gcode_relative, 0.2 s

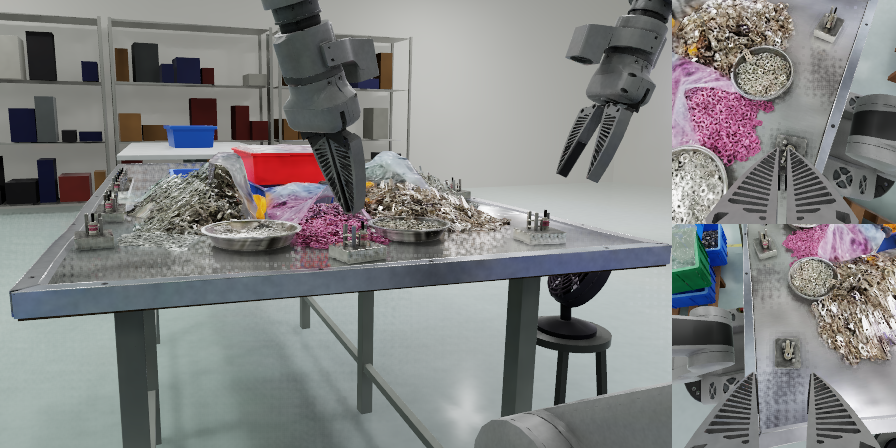R 467 -197 114, 7 37 -93, 98 -18 0, 69. L 490 180 77, 14 -34 -93, -94 -34 -2, 8. Camera -236 492 187, 91 -36 -17, -37 -93 0

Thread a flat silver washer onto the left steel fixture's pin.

T1 G91 G1 X0.0 Y0.0 Z0.0 A0.0 B0.0 C0.0 S70.0
T2 G91 G1 X-1.9 Y-4.3 Z-3.3 A0.0 B0.0 C0.0 S5.2
